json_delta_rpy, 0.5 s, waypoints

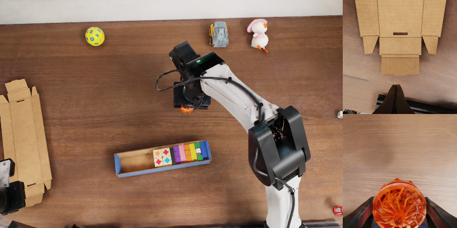R 386 -30 76, 7 12 -99, -2 -99 -13, 51. L 119 431 91, 10 3 -99, 26 -97 -1, 0. Camera 33 30 896, 37 -1 -93, -3 -100 0

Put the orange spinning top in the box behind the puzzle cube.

{"right": {"position": {"x": -34.6, "y": 60.9, "z": 29.9}, "rotation": {"roll": 2.8, "pitch": -1.0, "yaw": 1.8}, "grip": 0.46}, "left": {"position": {"x": -0.1, "y": 0.1, "z": 0.1}}}
